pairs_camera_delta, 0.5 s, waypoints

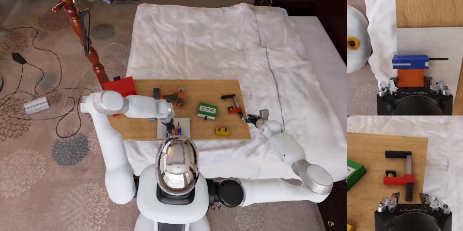R 479 1 1390, -17 -24 96, 98 -14 14, 48. L 2 112 1336, 23 50 84, -1 -86 51, 60. Camera 1376, 1 -51 -86

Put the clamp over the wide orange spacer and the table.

R: position x=+0 y=+0 z=+0 rotation rx=+0.0 ry=+0.1 rz=+0.0 grip=-1 | L: position x=+0 y=-1 z=+2 rotation rx=-0.1 ry=+0.0 rz=-0.1 grip=+16
